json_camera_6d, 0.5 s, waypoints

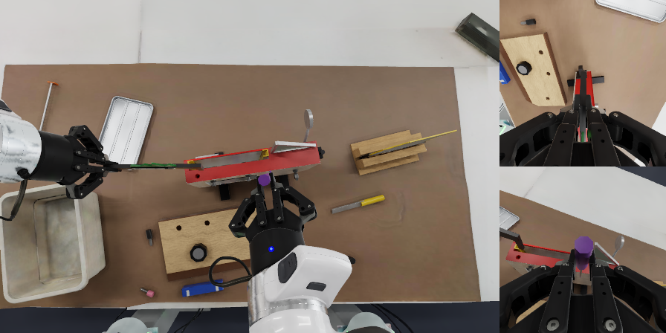R 29 28 449, -7 -67 74, 95 -28 -16, 18. L -278 1 526, 24 13 96, -2 -99 14, 9. Camera 885, 3 -13 -99
{"right": {"position": [0.029, 0.028, 0.449], "rotation": [-0.313, -0.690, -0.652, 0.947, -0.278, -0.161], "gripper": 0.018}, "left": {"position": [-0.278, 0.001, 0.526], "rotation": [-0.969, 0.053, 0.239, -0.021, -0.991, 0.135], "gripper": 0.009}}

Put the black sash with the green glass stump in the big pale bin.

{"right": {"position": [0.064, 0.065, 0.434], "rotation": [-0.313, -0.691, -0.651, 0.947, -0.278, -0.160], "gripper": 0.000}, "left": {"position": [-0.400, 0.055, 0.560], "rotation": [-0.779, -0.535, 0.326, 0.616, -0.750, 0.240], "gripper": 0.000}}
